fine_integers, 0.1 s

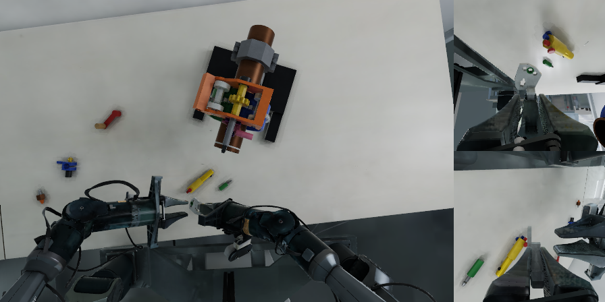R 164 48 103, 8 76 -65, 7 64 76, 12. L 170 110 111, -9 -77 -64, 99 -12 0, 26. Camera 296 -17 696, 2 1 -100, -5 -100 -1
16402,4836,10319,1471,28032,12978,1172,17014,10981,11080,18107,16077,-8490,2625

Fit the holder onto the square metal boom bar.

16408,4839,10323,1482,28030,12982,0,17227,11043,11318,18190,15991,-8368,2692
